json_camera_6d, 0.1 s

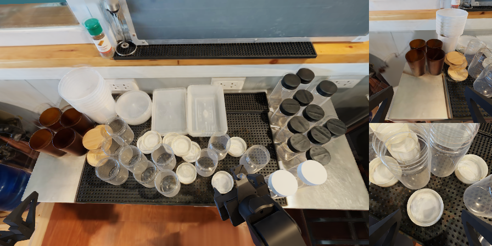R 124 165 488, -24 -20 95, 91 -40 14, 83. L -384 163 402, 3 -68 73, 100 1 -3, 99. Camera 576, -4 -45 -89
{"right": {"position": [0.124, 0.165, 0.488], "rotation": [-0.353, -0.893, -0.278, 0.906, -0.401, 0.139], "gripper": 0.083}, "left": {"position": [-0.384, 0.163, 0.402], "rotation": [-0.010, -0.735, -0.678, 0.999, 0.014, -0.030], "gripper": 0.099}}

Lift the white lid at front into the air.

{"right": {"position": [0.115, 0.168, 0.505], "rotation": [-0.347, -0.896, -0.278, 0.904, -0.398, 0.153], "gripper": 0.084}, "left": {"position": [-0.386, 0.165, 0.404], "rotation": [-0.010, -0.735, -0.678, 0.999, 0.014, -0.030], "gripper": 0.099}}
